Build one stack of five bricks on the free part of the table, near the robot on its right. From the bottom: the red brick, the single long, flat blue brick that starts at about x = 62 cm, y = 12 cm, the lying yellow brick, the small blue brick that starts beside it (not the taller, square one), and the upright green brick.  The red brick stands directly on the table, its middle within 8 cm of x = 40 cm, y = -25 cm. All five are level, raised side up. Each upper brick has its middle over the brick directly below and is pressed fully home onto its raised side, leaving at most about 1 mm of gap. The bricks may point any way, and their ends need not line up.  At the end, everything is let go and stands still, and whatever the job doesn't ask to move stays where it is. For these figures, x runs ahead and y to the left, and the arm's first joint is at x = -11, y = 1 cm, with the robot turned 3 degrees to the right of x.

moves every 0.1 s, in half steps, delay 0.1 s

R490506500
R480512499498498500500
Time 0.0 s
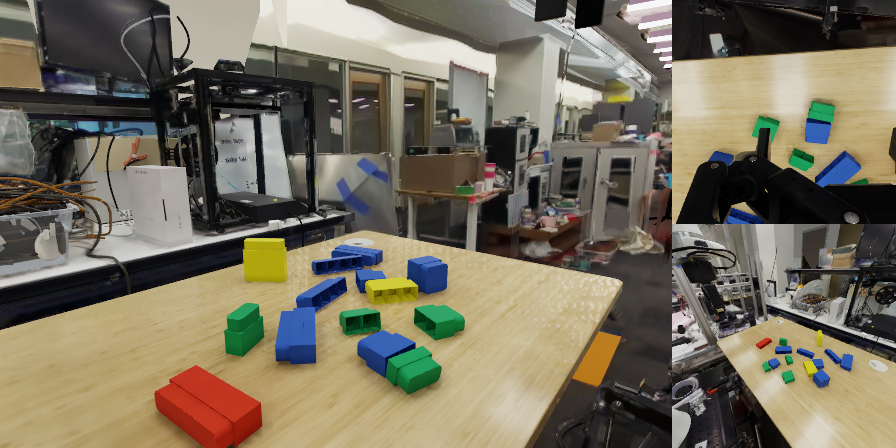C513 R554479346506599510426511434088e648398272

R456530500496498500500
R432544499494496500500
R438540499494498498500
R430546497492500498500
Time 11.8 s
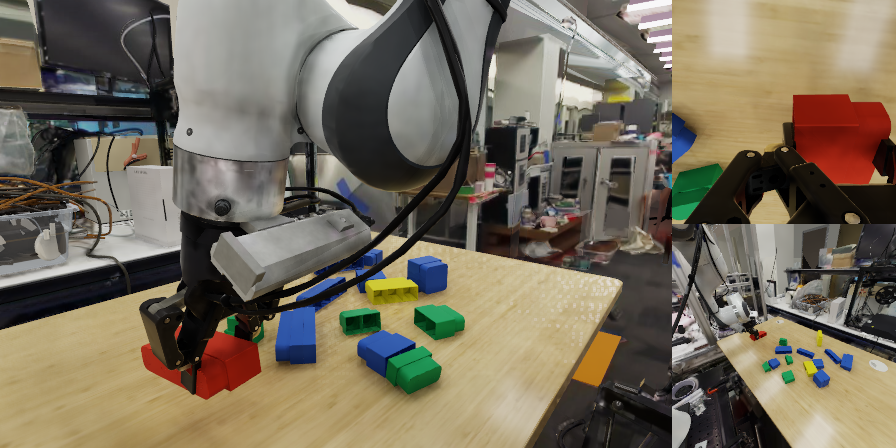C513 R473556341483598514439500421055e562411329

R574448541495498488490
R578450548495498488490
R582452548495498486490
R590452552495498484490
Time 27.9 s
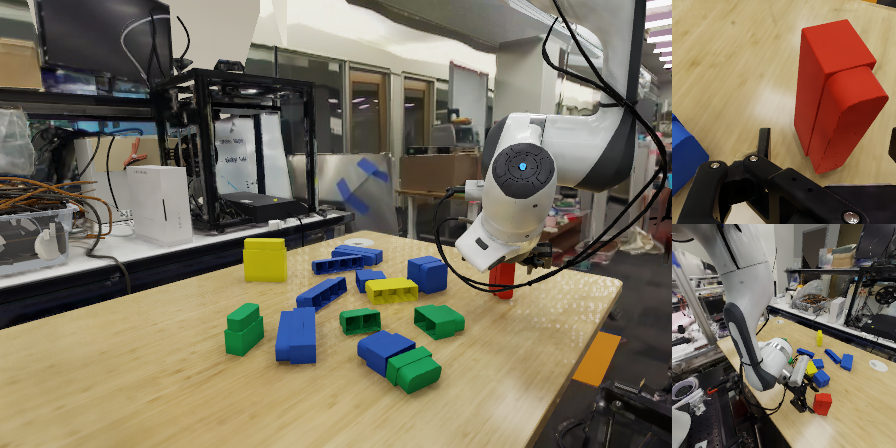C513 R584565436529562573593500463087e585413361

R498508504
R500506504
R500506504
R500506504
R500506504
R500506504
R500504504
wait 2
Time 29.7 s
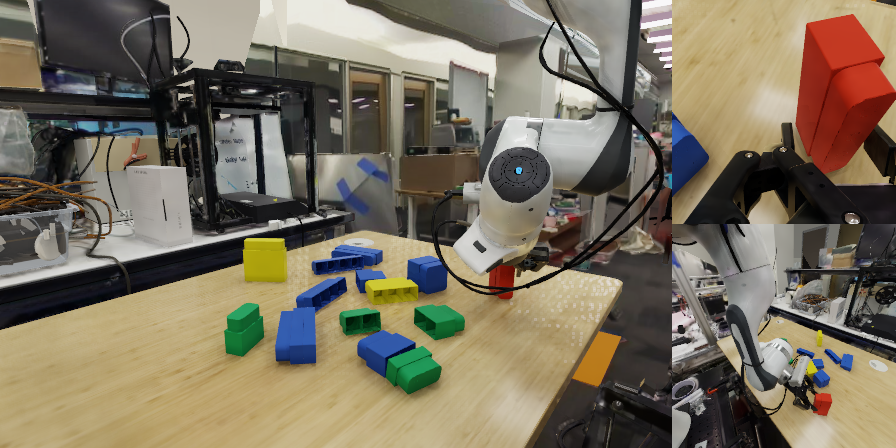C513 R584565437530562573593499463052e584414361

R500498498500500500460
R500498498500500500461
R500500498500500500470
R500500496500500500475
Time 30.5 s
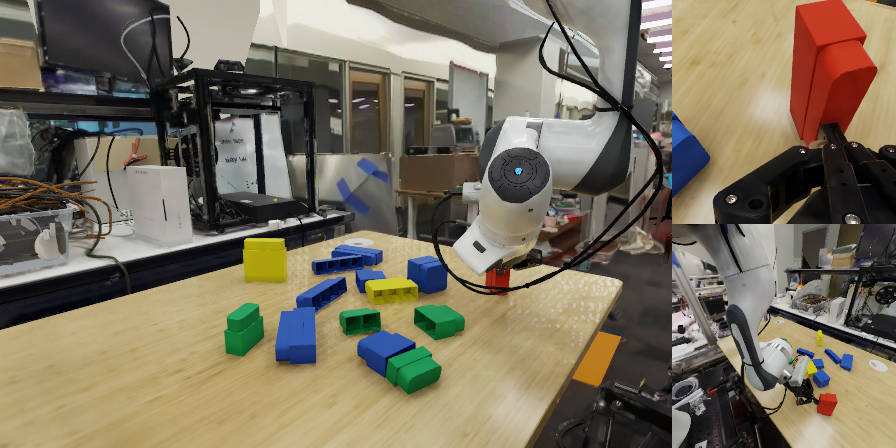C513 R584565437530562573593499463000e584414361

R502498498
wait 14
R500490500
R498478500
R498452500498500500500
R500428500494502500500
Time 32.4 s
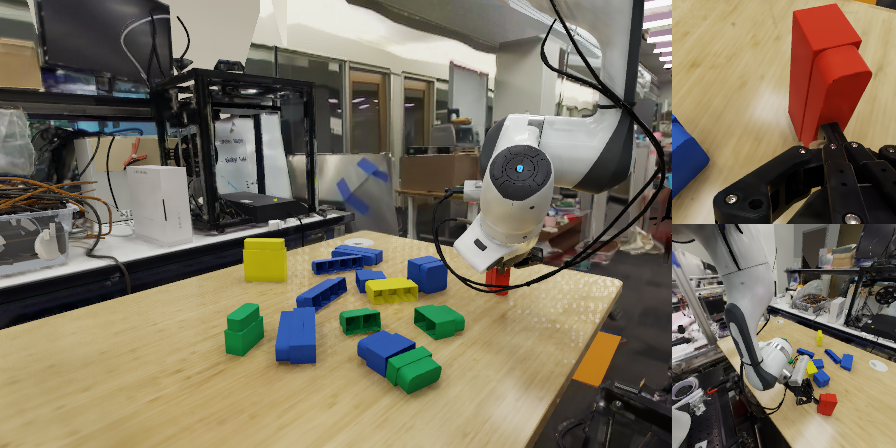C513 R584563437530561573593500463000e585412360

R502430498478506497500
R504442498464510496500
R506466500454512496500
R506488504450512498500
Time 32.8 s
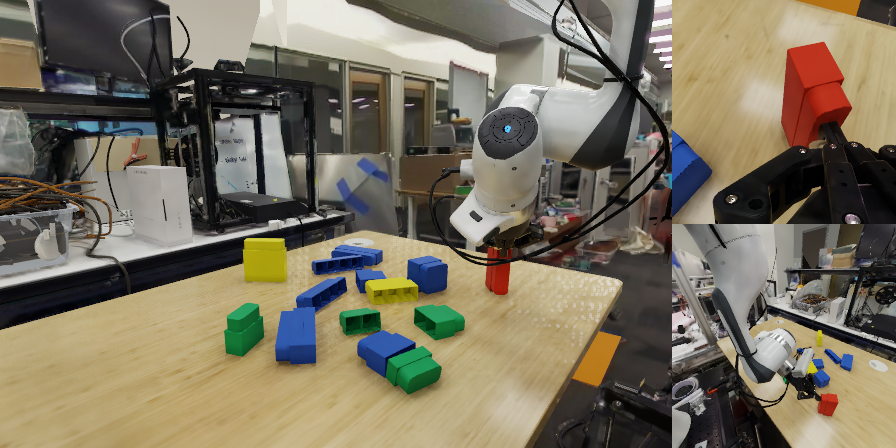C513 R586554436536568564590492457000e590406356

R504506510446512497500
R501518514446512497500
R497522518446510499500
R491526520448510500500
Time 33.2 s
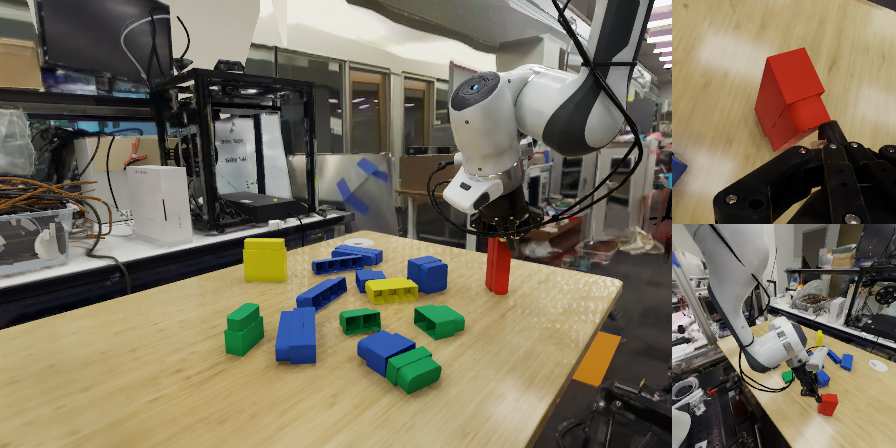C513 R589553436543580543586479452000e594404356

R491530520448510500500
R495534522448510498500
R493538522446510499500
R493540524446510503500
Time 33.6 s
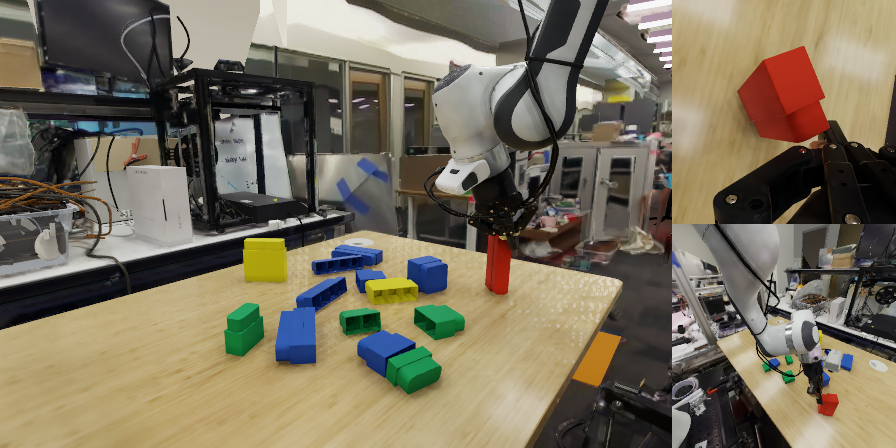C513 R590553436547587514581465453000e597407360

R493542526447510512500
R493542528449510520500
R493542530453510528500
R493540530456510536500
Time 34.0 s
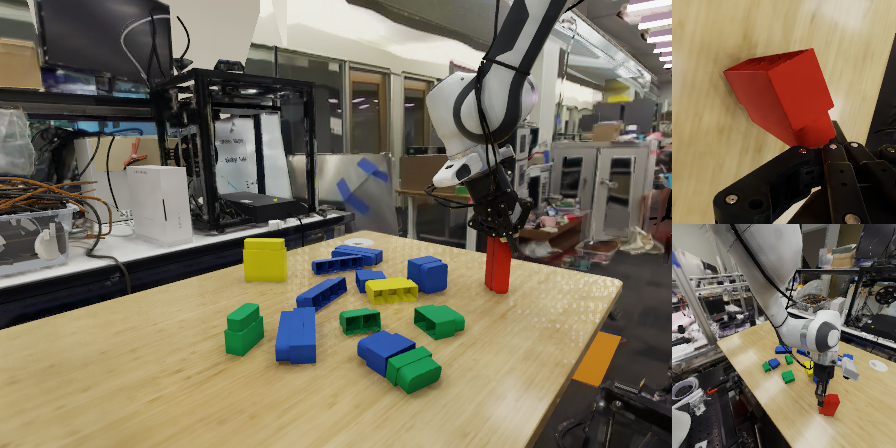C513 R591555437543590492580458457000e601411366

R491538530462510542500
R489536528466508546500
R489534526468508549500
R487534523468508551500
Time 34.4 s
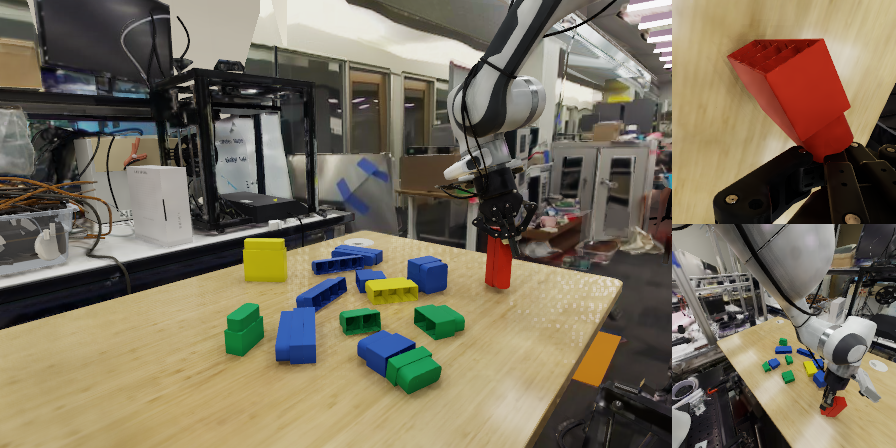C513 R592558438525593473585466459000e609417373

R487534523470508551500
R485534525470508553500
R485534527470508553500
R485534527470510553500
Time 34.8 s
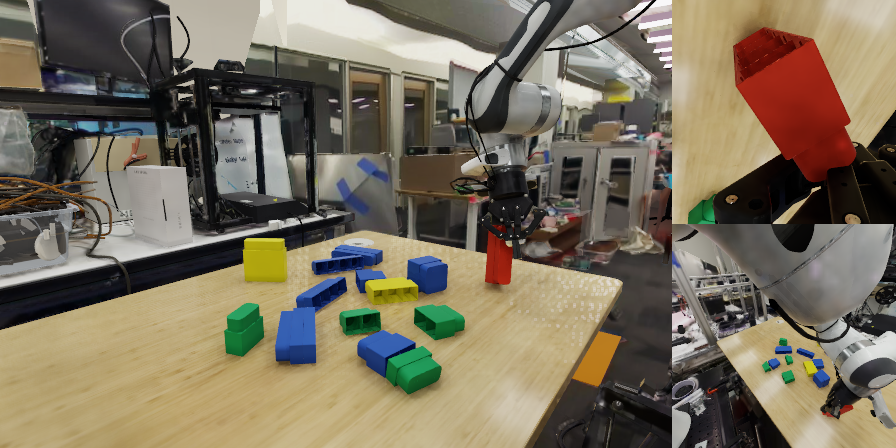C513 R593560439502591459589479459000e619423378

R485540529472510549500
R485544529476510547500
R483554527482506537500
R481556525487504529500
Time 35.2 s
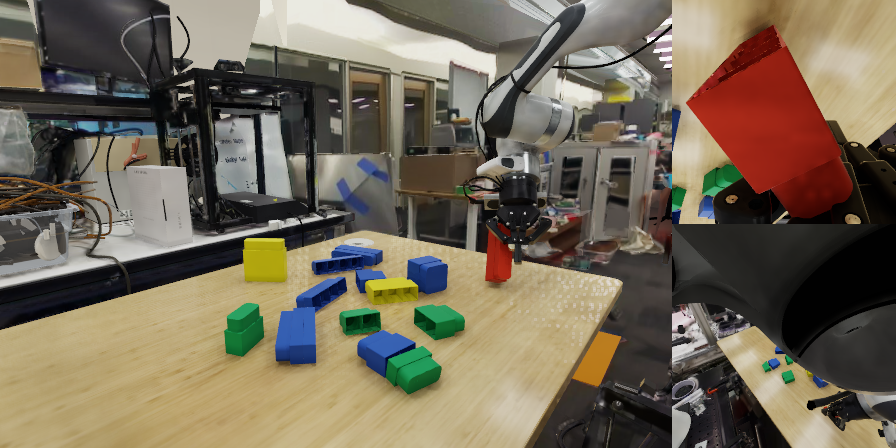C513 R594564440480582447590494456000e627434383

R481548523491502520500e531588523
R479542519495502514500e525576519
R485538519498500510500
R497534516
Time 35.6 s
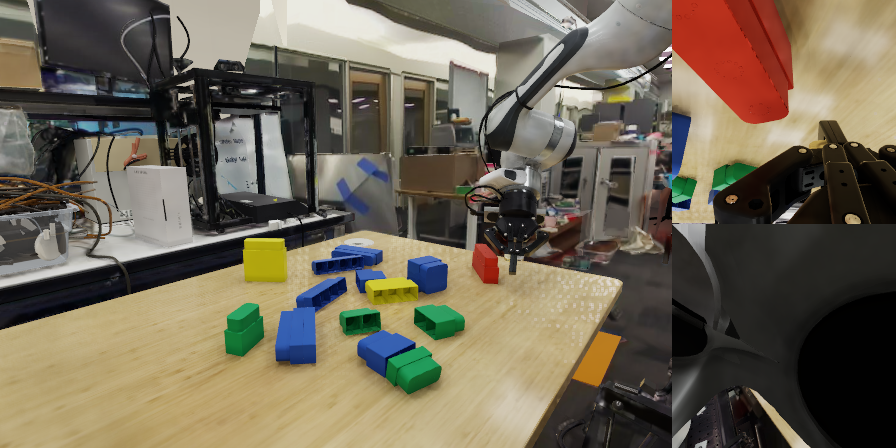C513 R592569441474579445590499456000e631442385

R501534516
R501532514
R499528512
R501530512e518544507
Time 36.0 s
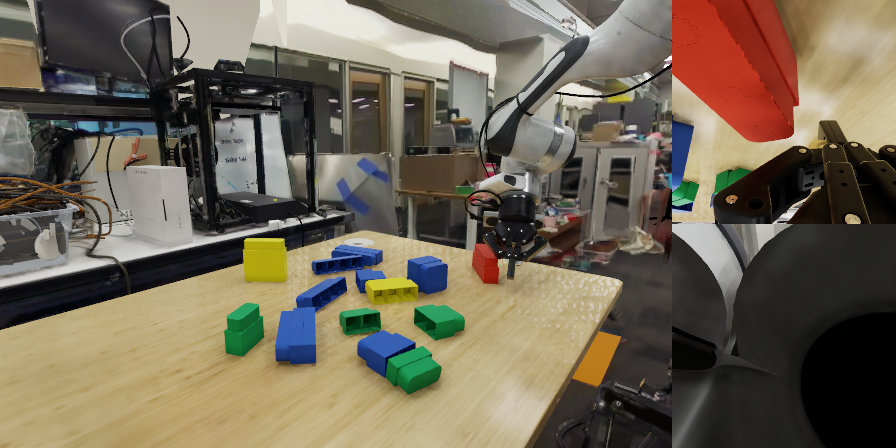C513 R592571441473579445590500455000e632445386

R502530510e520546507
R502528510
R502524510
R501520512
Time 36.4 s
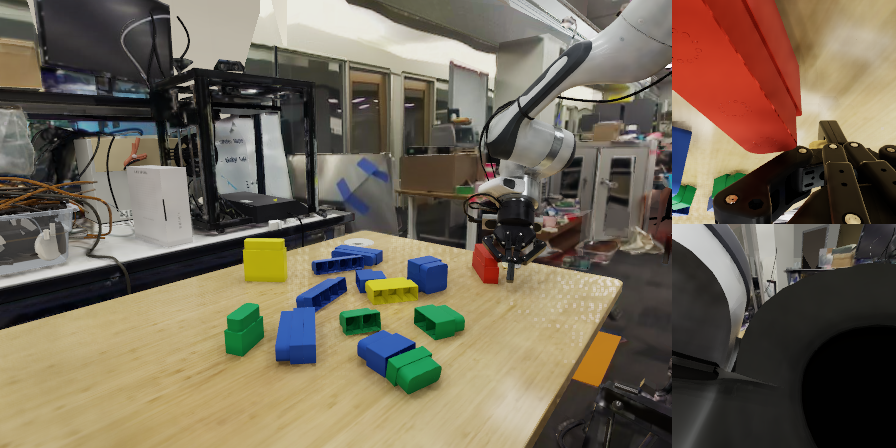C513 R592573441473579445590500457000e633447386

R501516512
R500514510
R500514510
R500512506
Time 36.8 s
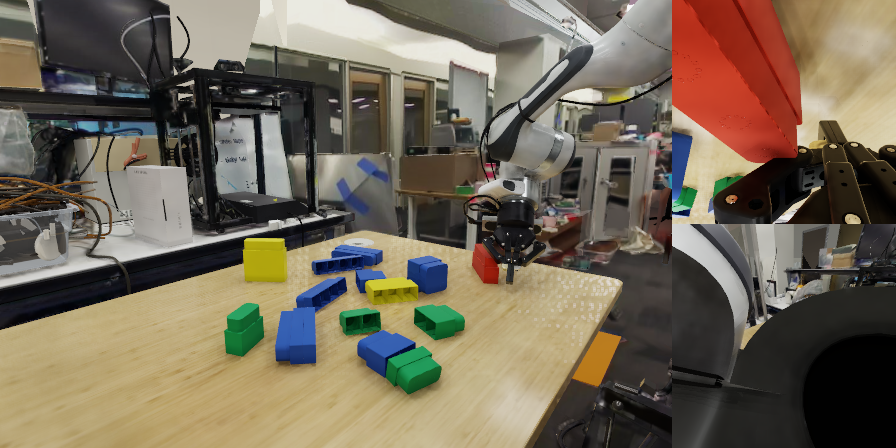C513 R592574442473579444590500456000e634449386

R502508504
R502504502
hold
hold
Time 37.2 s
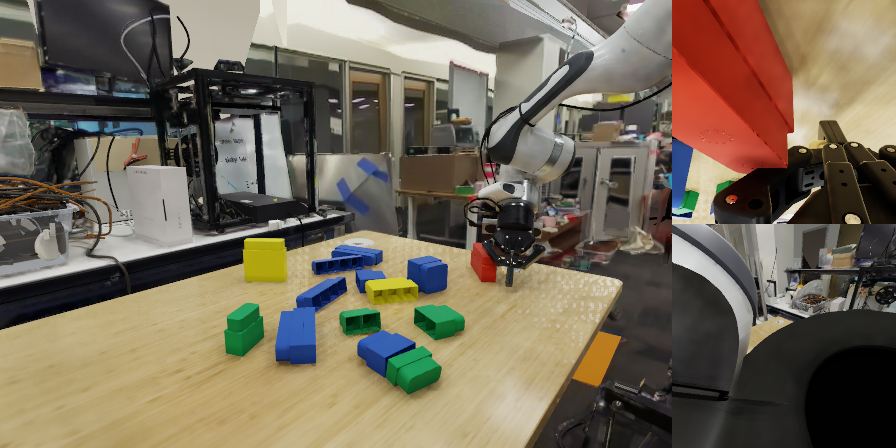C513 R592576443473578444590500456000e634451387

hold
hold
R498488496500500500540
R500478494500500500540
R501452486500500500540
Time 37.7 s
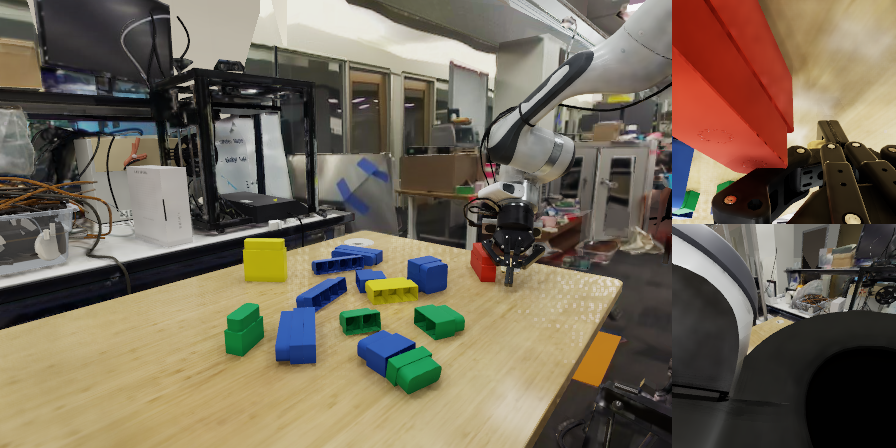C513 R592575443472578444590500456007e634451387

R503428480500500500540
R505406482508496496540
R507394484516494493540
R506412500529490485531e510378458
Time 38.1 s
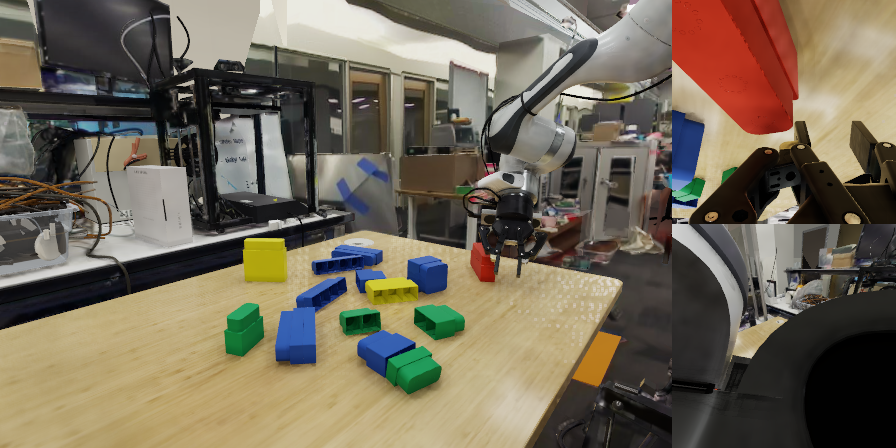C513 R591568444472579446590502456041e635446385

R505438512539488482523e500386458
R505464520543486480514
R503480522545484480506
R505488528545484480500
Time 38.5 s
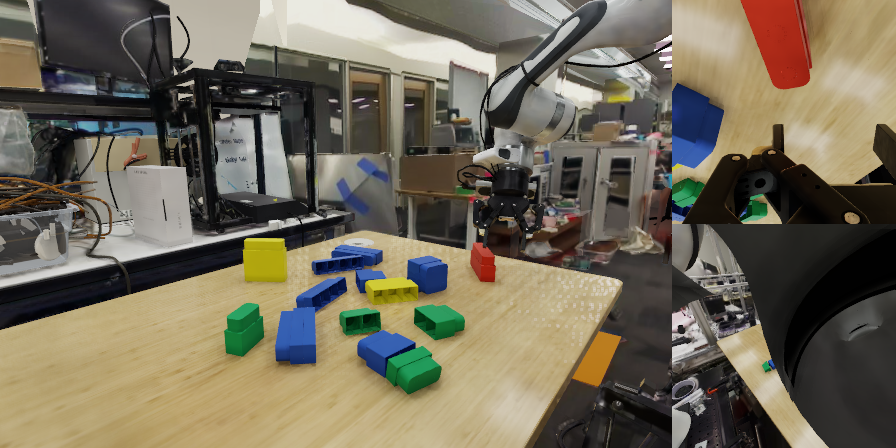C513 R590559450480589459592503461069e635434381

R505490532547484480500
R506490540543482482500
R508490546541482482500
R510492549533482486500
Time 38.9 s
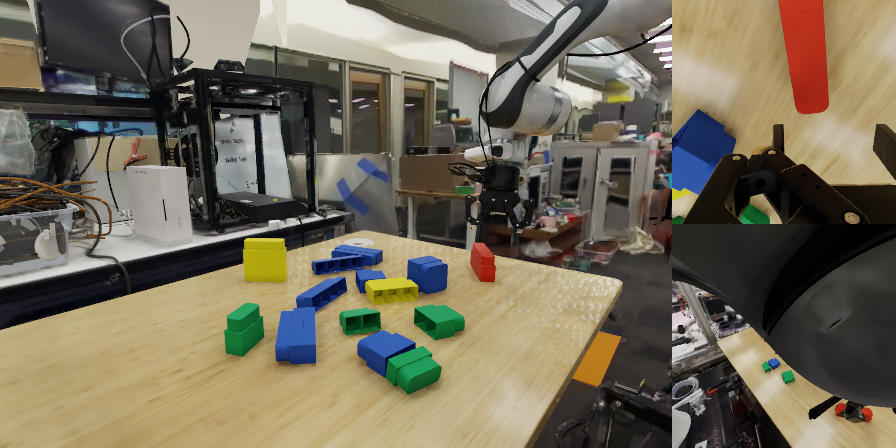C513 R589559459491598481596503471069e632428379

R510494547527484487500
R510496535518488491500
R511498533516488493500
R509498532514490493500
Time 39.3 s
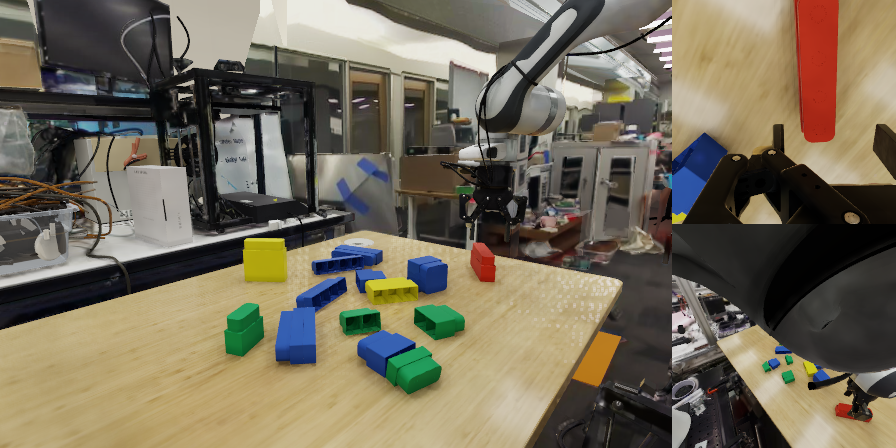C513 R588559464496599490597502477069e629428379

R509500532512490495500
R507500524510492496500
R505504524510492496500
R505506524510490496500
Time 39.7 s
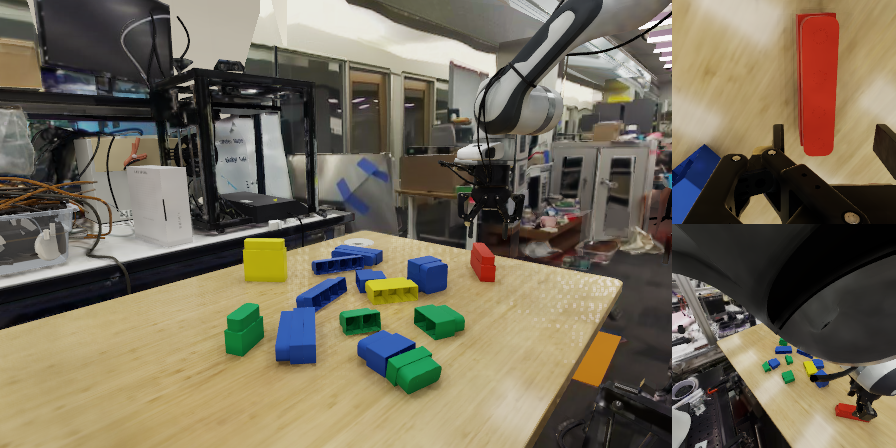C513 R589558468498600494598501480069e628428380

R503508526510490496500
R501508522508492498500
R501510520506492498500
R503510520506492498500
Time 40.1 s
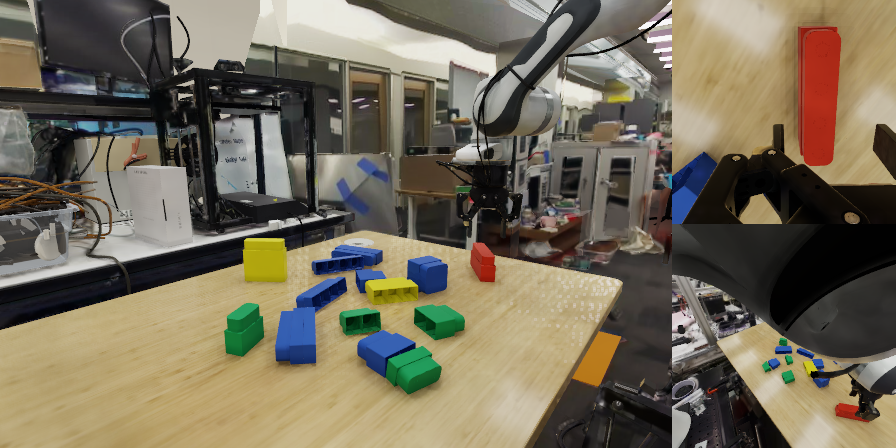C513 R589558470500600497598500482069e627428380

R503508518506492500500
R503508514506494500500e502508504
R503506512506494500500
R502506510504496500500
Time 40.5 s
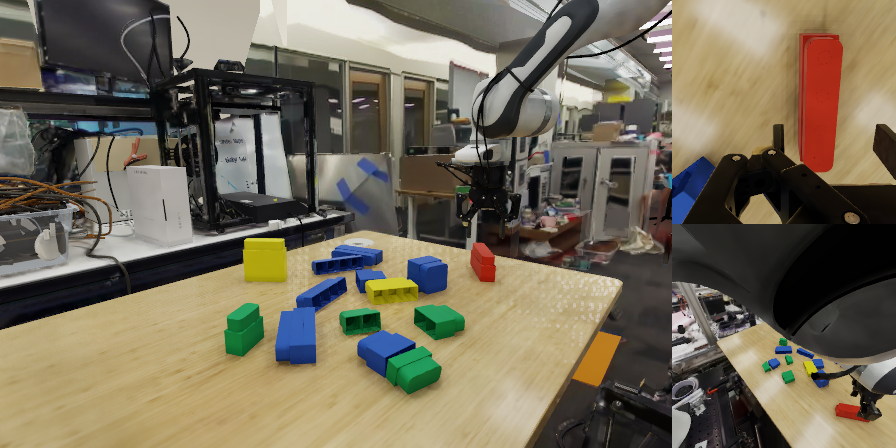C513 R589559472501600498599499484069e627429380

R500506508
R498504506
R498504504
hold
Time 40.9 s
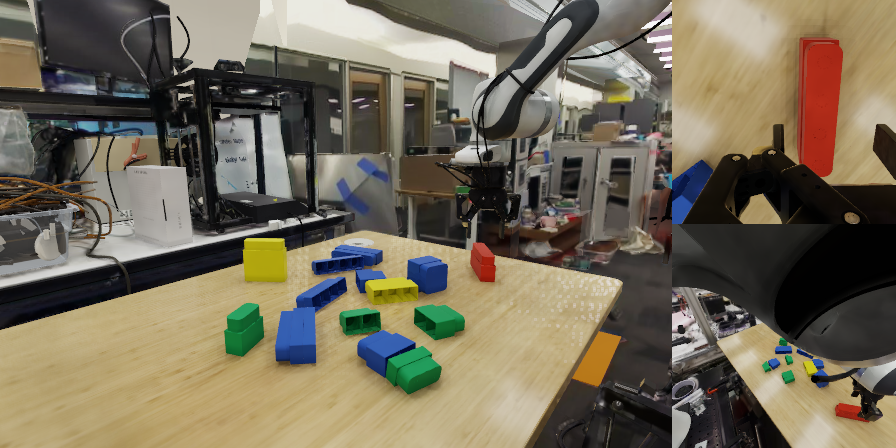C513 R589559472500600499599499485069e627430381

hold
hold
R504500500
R504500500
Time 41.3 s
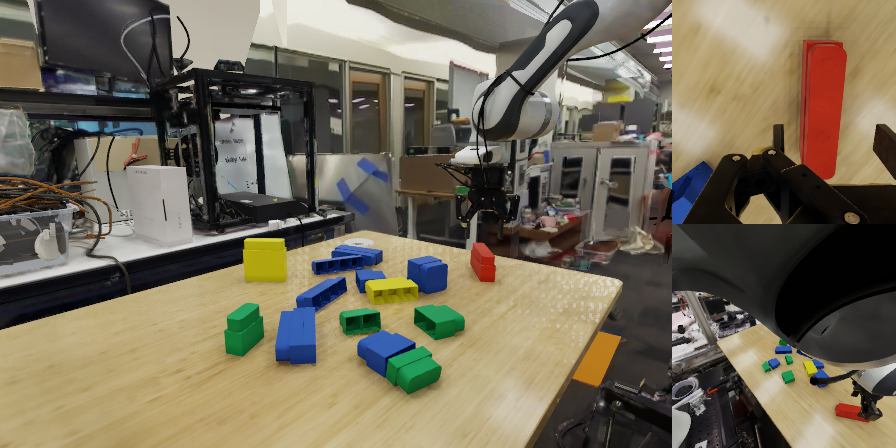C513 R589559473500600499599500485069e627430381

R504500498
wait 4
R500504500
R498510502
R498526508
R497540514500502500500
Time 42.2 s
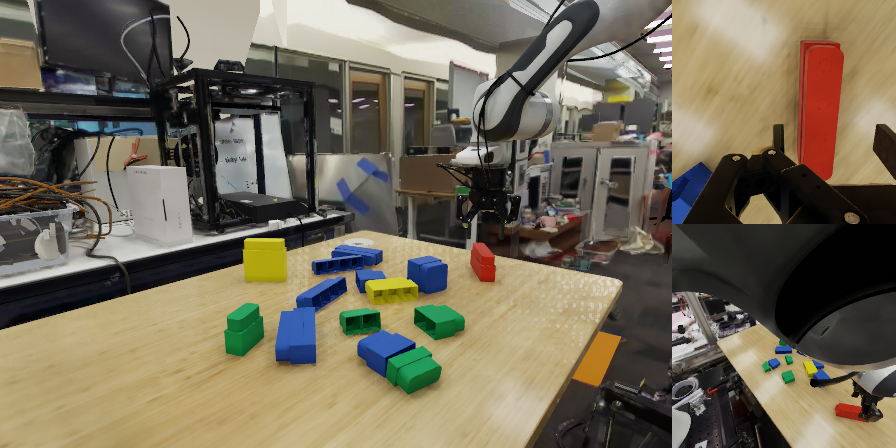C513 R589560473500600499599500485069e627430381

R497554516
R495558516
R493552514
R491544514
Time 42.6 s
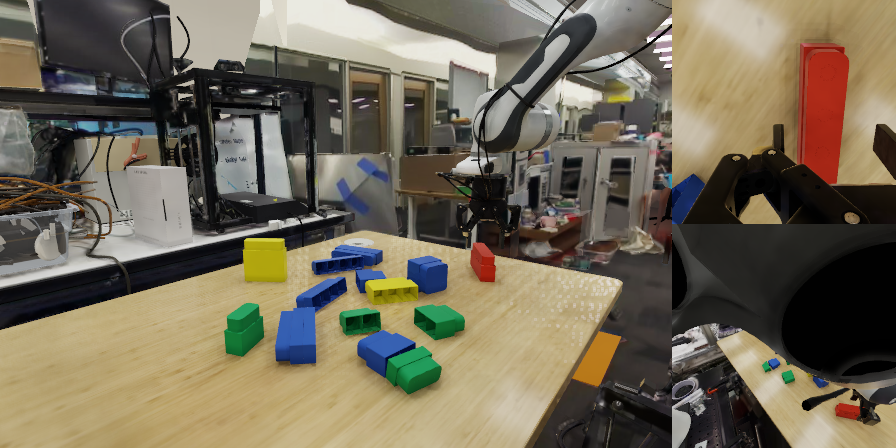C513 R590567473500600499599500485069e627435383

R493534514
R495528514
R495524512
R496520508
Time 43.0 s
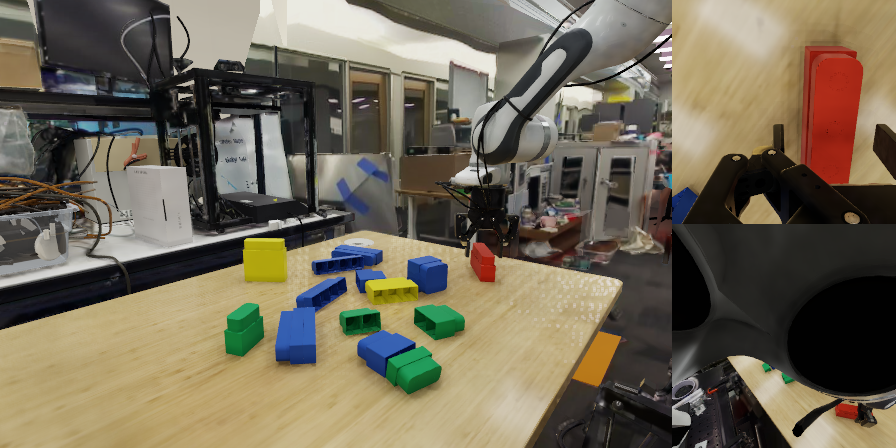C513 R589571473499600499599501485069e627438384

R496518502
R496518498
R496512498
R496508498
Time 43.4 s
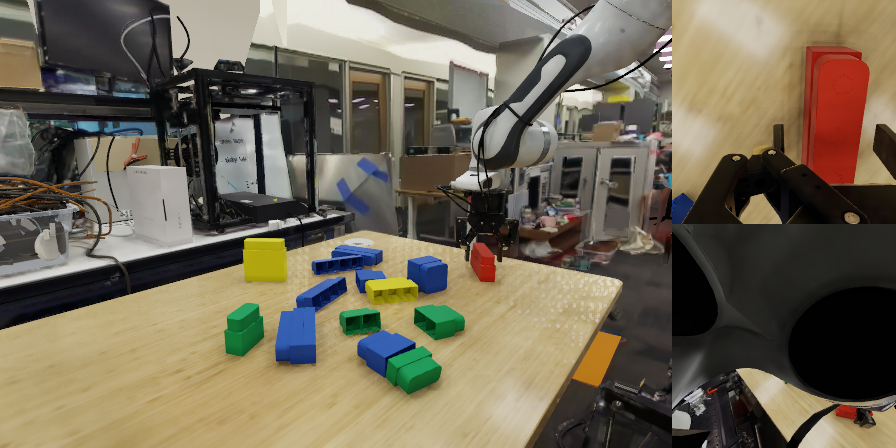C513 R589574473499600499599501486069e627440385

R496504500
R496502500
R496502500
R496502500
R496502500
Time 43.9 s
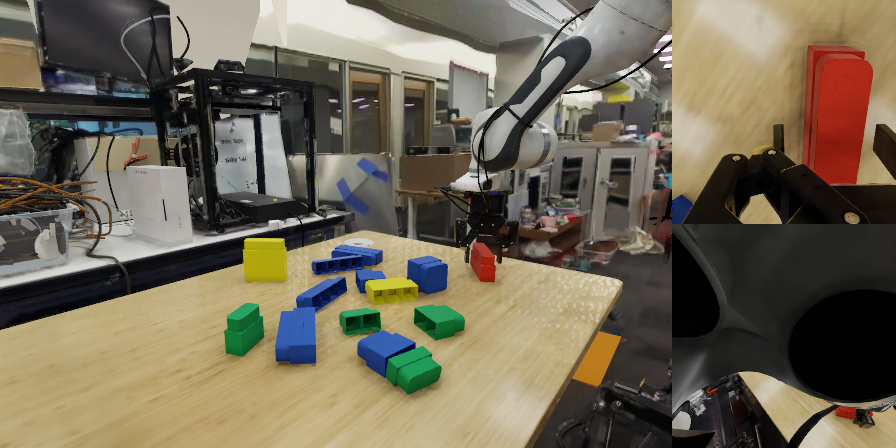C513 R589574473499600499599500486069e626440385

hold
hold
hold
hold
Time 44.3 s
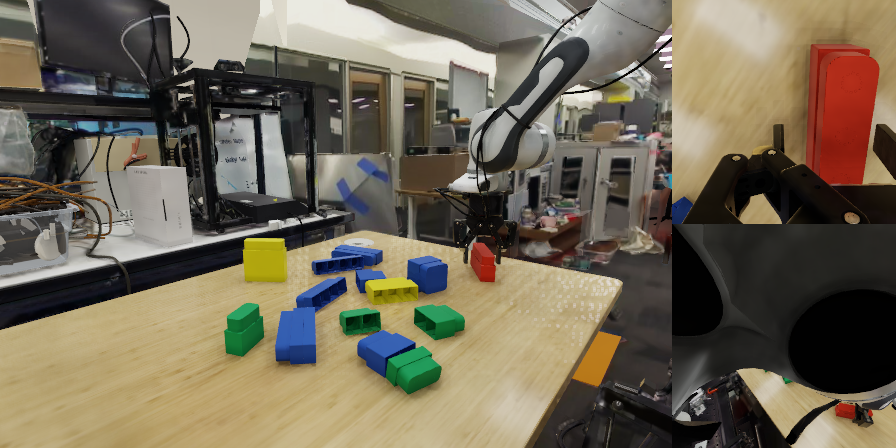C513 R588575473500600499599500485069e626440385

hold
hold
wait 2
R502498502500500500460
R502498502500500500460
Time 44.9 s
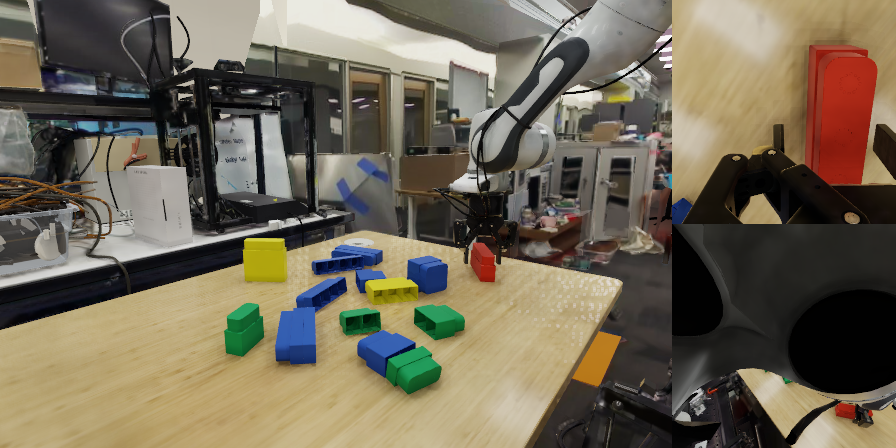C513 R589575473500600499599500484068e626440385

R500500500500500500460
R500500500500500500460
R500500498500500500460
R500500498500500500461
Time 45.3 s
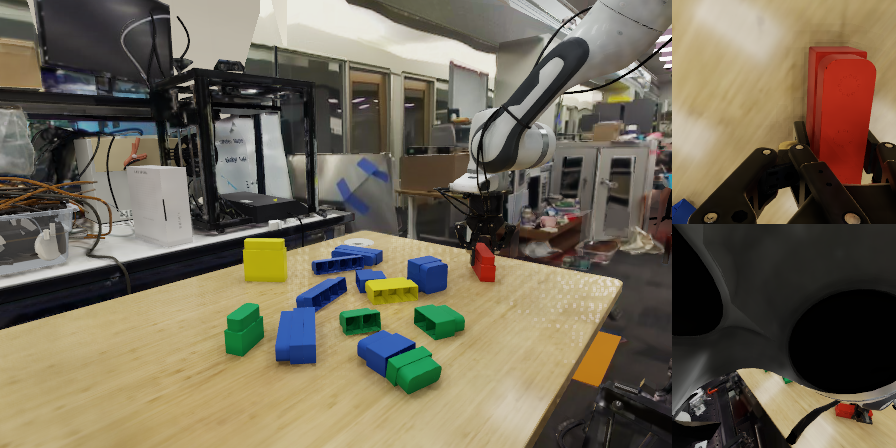C513 R589575473500600500599500484036e626440385

R500500498500500500468
R500500498500500500468
R500500498500500500468
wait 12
R500490498
R500480498
R500452496
R500426496
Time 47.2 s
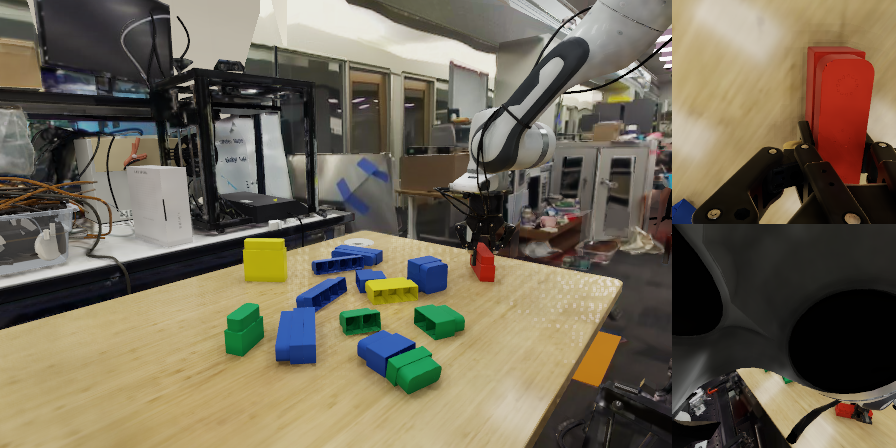C513 R589574473500600500599500484032e626439385

R503416476500506500490
R508418452498512500490
R512442418496520500490
R513464396494526502490
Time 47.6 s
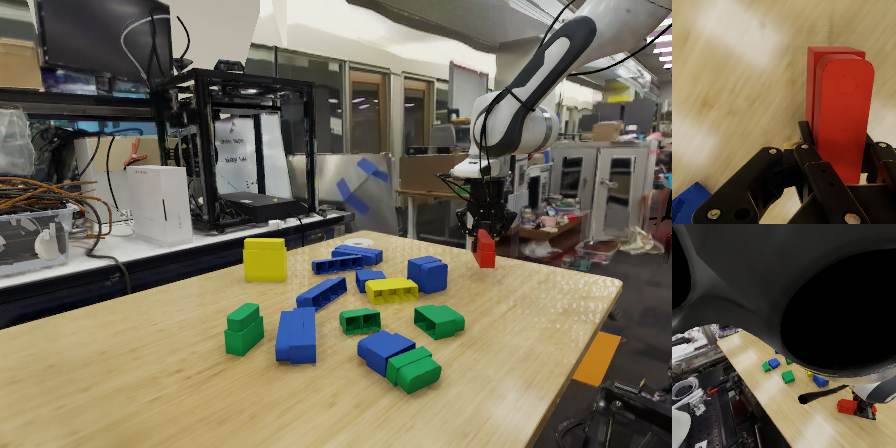C513 R589564471501600502598499480032e627431381

R508480412496522502490
R510488412496522504490
R510492416498524504490
R512498414498526502490
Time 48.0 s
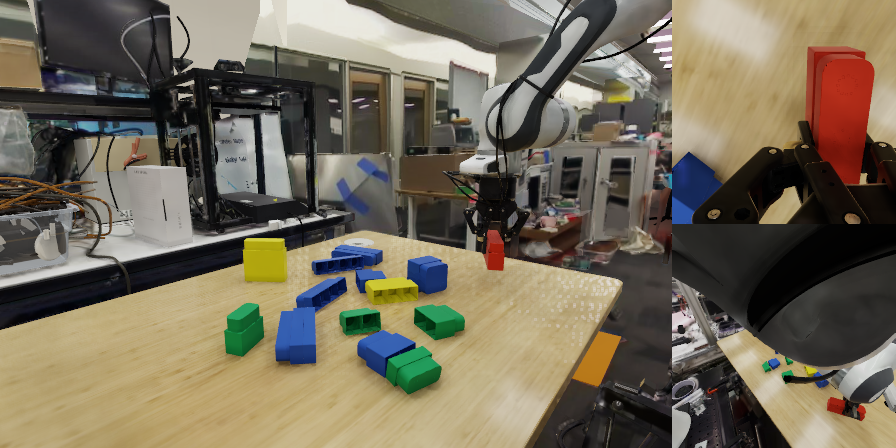C513 R590564460501600500596499471032e628424378

R514500413498526502490
R514508423498522502490
R511512434500520502490
R510508458500514500490
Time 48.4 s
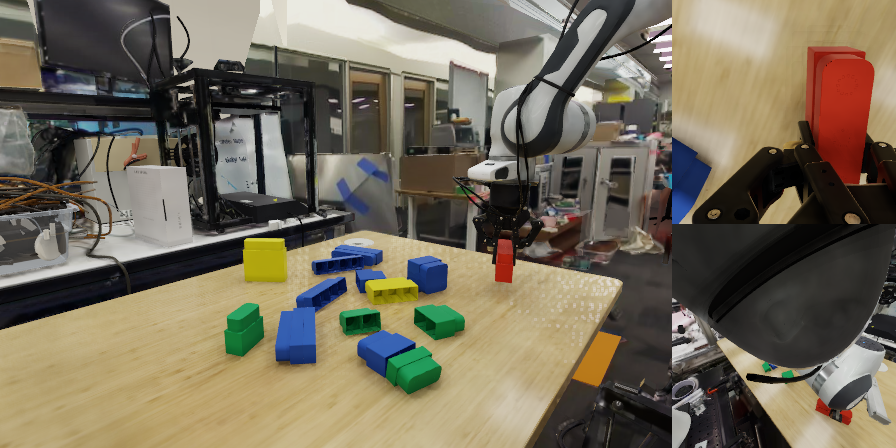C513 R592567447500600499591500459032e628420375

R507514476500510500490
R504516492
R500514502
R498518506
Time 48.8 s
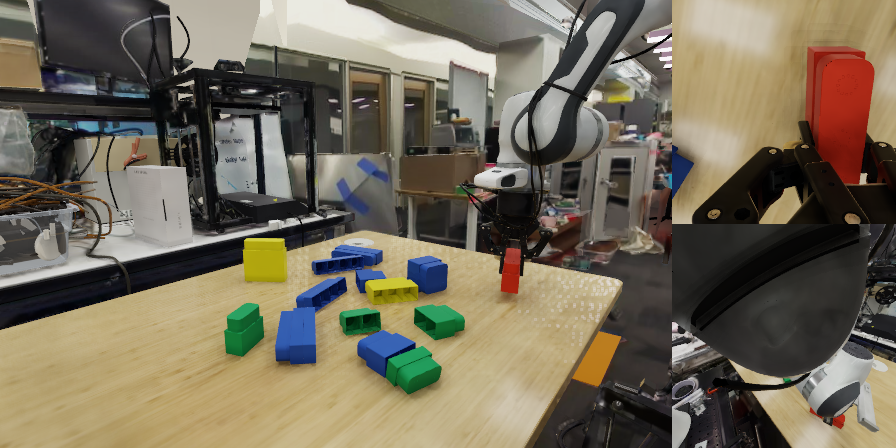C513 R593570443499600499590500456032e628419375

R496520508
R496522510
R498524510
R497524512
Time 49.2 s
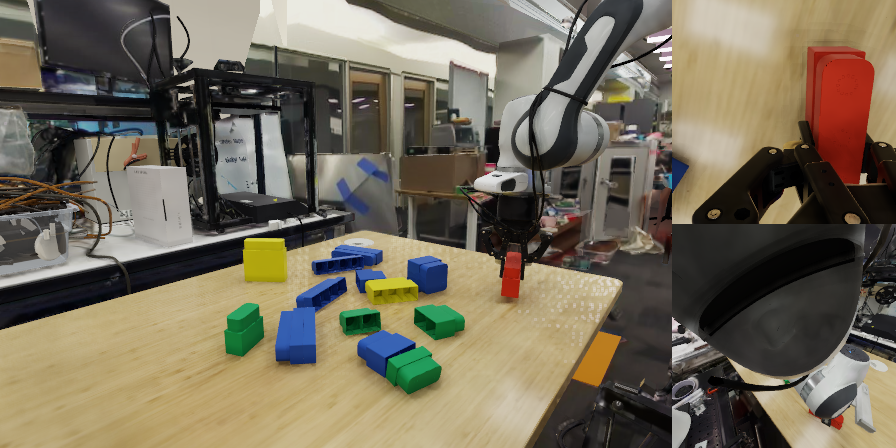C513 R593572442500600499589500455032e627420375

R497520514
R497518516
R495518518
R495516520
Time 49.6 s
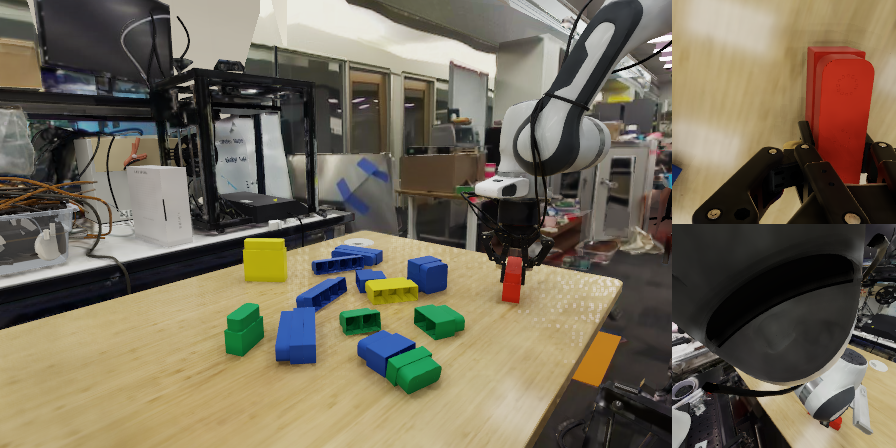C513 R593574442499600498589500455032e627421376

R495512522
R497510522
R497510522
R497510522
R497510522
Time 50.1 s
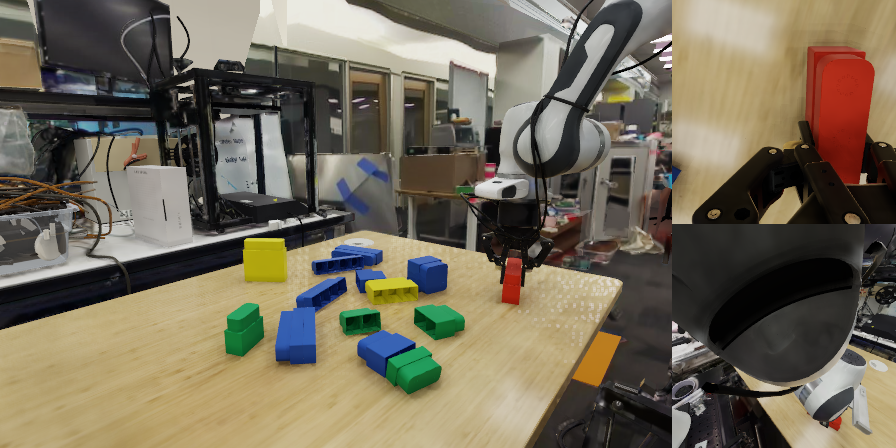C513 R593574442500600499589500455032e626422376

R497510518
R497508512
R500508506
R500508502
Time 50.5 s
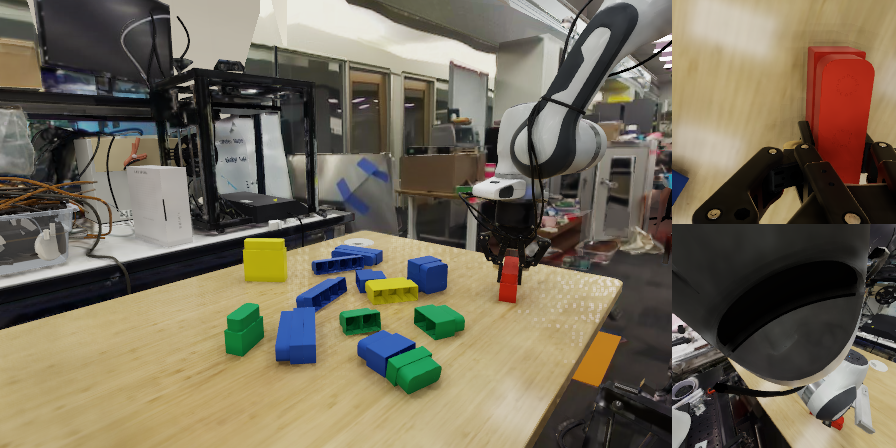C513 R592574444499600500589500455032e626422377

R500508500
R500508498
R500508498
R500508498498500500534
R500508498498500500534
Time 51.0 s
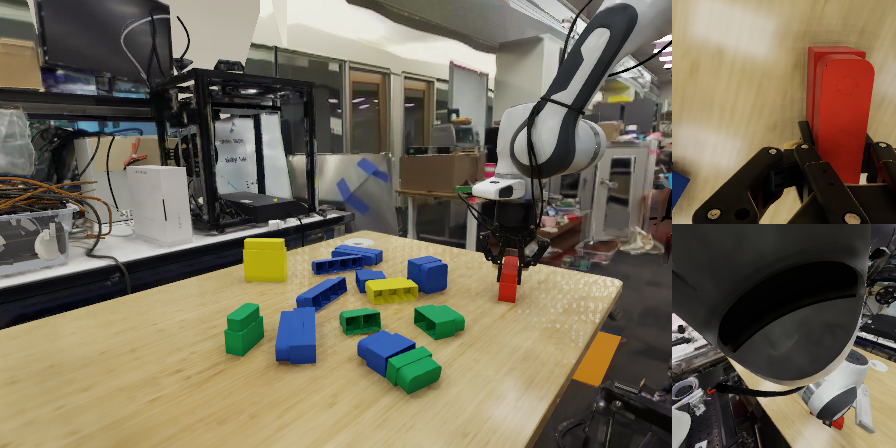C513 R592574444499600500589500455032e626423377

R500508498498500500534
R500504500500500500526
R502496500500498498518
R502490502500498498509
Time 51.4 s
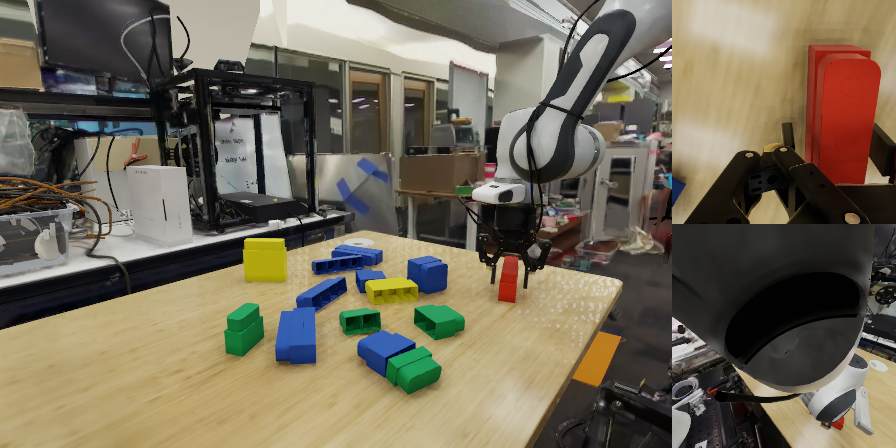C513 R592577444499600499589500455061e626424378

R502490502
R502490498
R502492496
R504492494
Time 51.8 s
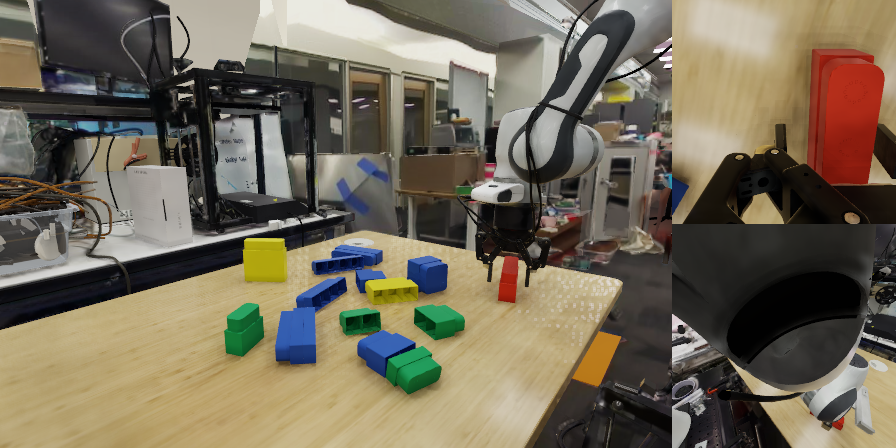C513 R592576445499600499590500455066e626424378

R504492494
R502494494
R502494494
R500486494
R500474494
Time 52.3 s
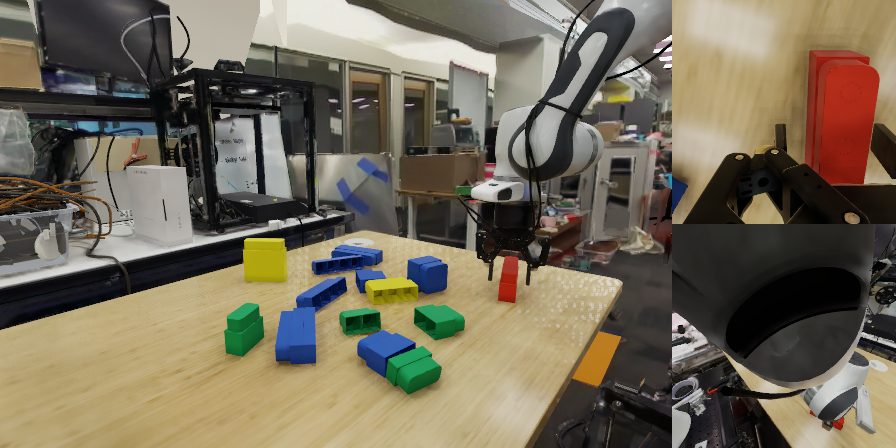C513 R593576445500600499590499456066e626423377

R498446494
R498420492
R478396491494502506500
R461380488490504510500
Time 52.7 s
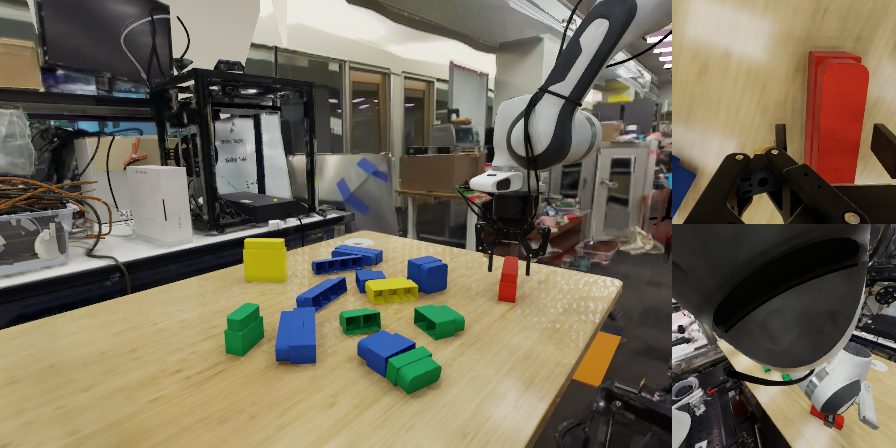C513 R592567446502600499590498456066e626418374

R435404485483504513500
R417434484479502515500
R409466486477502517500
R400486493475502519500
